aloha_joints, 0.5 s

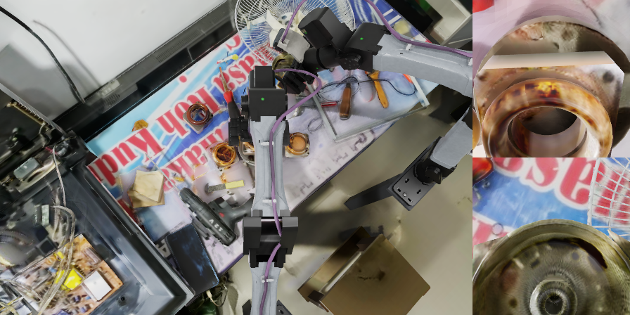R joints 13 102 78 -34 -5 -8, 435 -198 132, 51 20 -84, 37 -93 0, 78. L joints -43 147 147 -89 0 -1, 362 -23 83, 2 -2 -100, -67 -75 0, 92. Camera 198 212 958, 18 -18 -97, -68 -73 1
[-0.743, 2.564, 2.568, -1.548, -0.002, -0.015, 0.99, 0.221, 1.774, 1.363, -0.593, -0.087, -0.136, 0.84]

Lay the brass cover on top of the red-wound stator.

[-0.743, 2.449, 2.496, -1.510, 0.000, -0.015, 1.00, 0.221, 1.774, 1.363, -0.593, -0.087, -0.136, 0.79]
